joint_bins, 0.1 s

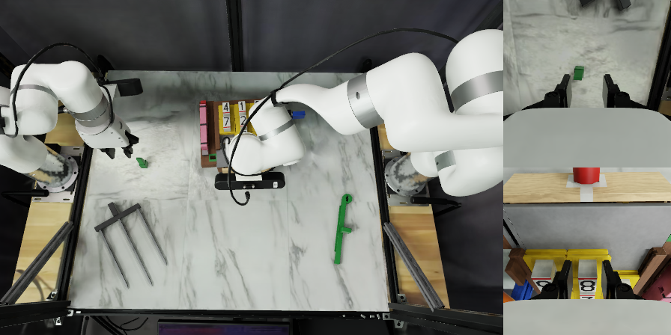R joints 4 13 -58 -37 52 -67, 68 -41 118, 50 4 -87, -8 100 0, 31. L joints 12 -46 -17 -7 64 -79, 18 293 156, -8 -1 -100, -6 100 -1, 38. Camera -317 -66 991, 33 1 -94, 1 -100 0

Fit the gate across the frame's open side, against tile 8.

130 125 127 130 131 127 92 139 146 126 118 120 150 113
